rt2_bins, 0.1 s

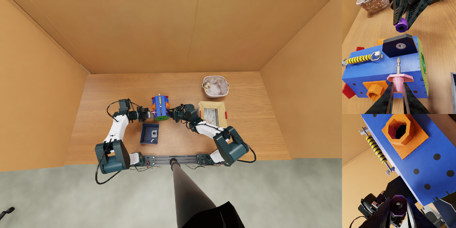R 318 48 138, 40 86 -32, -56 -5 -83, 19. L 311 162 141, 32 -78 -53, -91 -10 -40, 12. Camera 19 35 896, 35 -1 -94, -2 -100 0

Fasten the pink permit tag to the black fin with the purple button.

0 128 128 128 128 128 128 255 128 128 128 128 128 128 255
